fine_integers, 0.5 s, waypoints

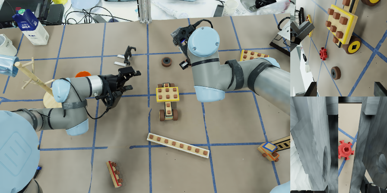R 639 -200 153, 46 -14 -88, 45 -82 37, 48. L 572 47 113, 39 -75 -53, -26 46 -85, 87. Camera 177 -20 802, 42 4 -91, -2 -100 -5
63884,-20008,15292,26935,7836,6032,4787,57222,4724,11266,-6379,24869,-13859,8709

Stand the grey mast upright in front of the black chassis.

65303,-13154,12027,27186,3815,11166,730,57222,4732,11239,-6394,24882,-13849,8756
